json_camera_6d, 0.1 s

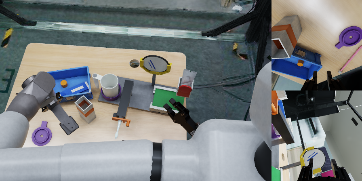R 126 52 1039, -68 -72 12, 32 -44 -84, 41. L -315 55 1073, -16 23 96, -76 60 -26, 22. Camera 1115, 0 -49 -87
{"right": {"position": [0.126, 0.052, 1.039], "rotation": [-0.664, 0.531, -0.527, 0.316, -0.439, -0.841], "gripper": 0.041}, "left": {"position": [-0.315, 0.055, 1.073], "rotation": [0.635, 0.768, -0.081, -0.757, 0.598, -0.265], "gripper": 0.022}}

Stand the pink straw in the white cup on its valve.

{"right": {"position": [0.125, 0.052, 1.039], "rotation": [-0.665, 0.530, -0.526, 0.314, -0.440, -0.841], "gripper": 0.042}, "left": {"position": [-0.339, 0.071, 1.077], "rotation": [0.584, 0.810, -0.049, -0.793, 0.556, -0.249], "gripper": 0.022}}
